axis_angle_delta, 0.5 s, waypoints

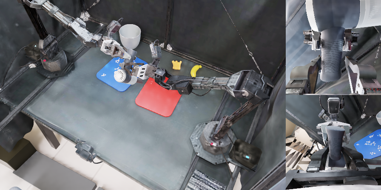R -6 -7 278, 0 100 -5, 72 -4 -69, 38. L 25 -24 307, 1 -100 2, 70 0 -71, 49. Camera -613 -455 1093, 51 30 -81, 51 -86 0

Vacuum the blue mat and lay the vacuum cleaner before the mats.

right position: -0.2 0.0 1.3; rotation: 0.96 -0.20 0.22 2.1; gripper: 0.0
left position: -0.2 0.1 0.5; rotation: -0.52 -0.68 -0.52 0.7; gripper: 0.0
